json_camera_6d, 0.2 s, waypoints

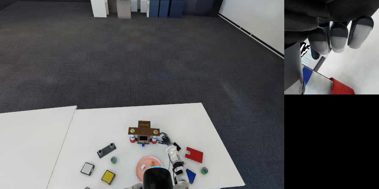R 127 326 1136, -88 8 47, -29 71 -65, 43, tips -15 -69 127, -15 -126 125, -1 -82 78, 13 -84 73, 29 -89 66. L -312 612 935, 41 14 90, -76 -49 42, 35, tips 19 66 134, 18 114 133, 20 80 82, 32 83 74, 44 86 63. Camera 1125, 3 -68 -73
{"right": {"position": [0.127, 0.326, 1.136], "rotation": [0.383, 0.702, 0.601, -0.285, 0.708, -0.646], "gripper": 0.043, "thumb": [-0.015, -0.069, 0.127], "index": [-0.015, -0.126, 0.125], "middle": [-0.001, -0.082, 0.078], "ring": [0.013, -0.084, 0.073], "little": [0.029, -0.089, 0.066]}, "left": {"position": [-0.312, 0.612, 0.935], "rotation": [-0.496, 0.863, 0.098, -0.764, -0.487, 0.424], "gripper": 0.035, "thumb": [0.019, 0.066, 0.134], "index": [0.018, 0.114, 0.133], "middle": [0.020, 0.080, 0.082], "ring": [0.032, 0.083, 0.074], "little": [0.044, 0.086, 0.063]}}

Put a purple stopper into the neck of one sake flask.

{"right": {"position": [0.126, 0.326, 1.136], "rotation": [0.382, 0.703, 0.600, -0.286, 0.707, -0.647], "gripper": 0.047, "thumb": [-0.015, -0.070, 0.126], "index": [-0.015, -0.125, 0.125], "middle": [-0.001, -0.082, 0.078], "ring": [0.013, -0.084, 0.073], "little": [0.029, -0.089, 0.066]}, "left": {"position": [-0.304, 0.614, 0.946], "rotation": [-0.496, 0.863, 0.097, -0.761, -0.486, 0.429], "gripper": 0.033, "thumb": [0.019, 0.066, 0.135], "index": [0.018, 0.114, 0.133], "middle": [0.020, 0.080, 0.082], "ring": [0.032, 0.083, 0.074], "little": [0.044, 0.086, 0.063]}}
